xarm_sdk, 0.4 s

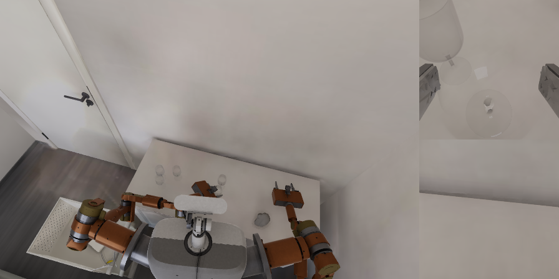R 424 -462 130, 93 -1 -37, -3 -100 -3, 84. L 341 -68 135, 47 -61 -64, -79 -62 0, 55. Camera -159 -29 1416, 56 2 -83, 8 -100 3
right.set_servo_cartesian([424.2, -462.0, 129.7, -175.7, -68.4, -5.4])
right.set_gripper_position(850)
left.set_servo_cartesian([341.4, -67.8, 134.8, -180.0, -50.3, -52.0])
left.set_gripper_position(552)

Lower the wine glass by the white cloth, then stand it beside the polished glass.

right.set_servo_cartesian([425.2, -460.1, 131.7, -175.8, -68.4, -5.3])
left.set_servo_cartesian([353.5, -45.2, 100.4, -179.9, -50.2, -51.6])
left.set_gripper_position(500)
